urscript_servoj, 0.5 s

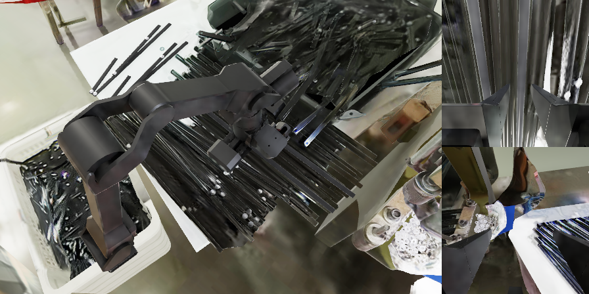R joints 0 70 73 -44 -1 -1, 353 -230 266, 75 2 -66, 2 -100 0, 86. L joints 2 104 71 -48 -1 81, 357 244 41, 15 2 -99, -97 -18 -15, 29. Camera 96 6 725, 27 35 -90, 79 -61 0
servoj([-0.0070, 1.2298, 1.2673, -0.7615, -0.0230, -0.0192]) # right
rq_move(1) # right
servoj([0.0324, 1.8134, 1.2320, -0.8394, -0.0116, 1.4214]) # left
rq_move(169) # left

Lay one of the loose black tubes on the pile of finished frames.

rq_move(0) # right
servoj([0.0343, 1.8168, 1.2421, -0.8499, -0.0111, 1.4227]) # left
rq_move(255) # left
